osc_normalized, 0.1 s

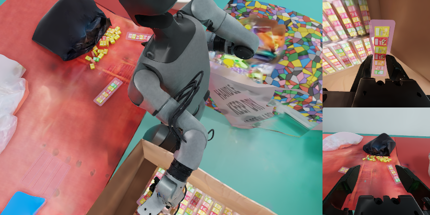R 163 -137 190, 93 17 -31, 17 -98 -3, 82. L -150 304 76, 35 -2 -94, 92 -18 34, 28. Camera -244 418 1047, 23 -35 -91, -84 -54 0

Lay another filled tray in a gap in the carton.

[0.000, 0.000, 0.000, 0.000, 0.000, 0.000, -1.00, -0.036, -0.010, -0.045, 0.000, 0.029, 0.013, 0.61]
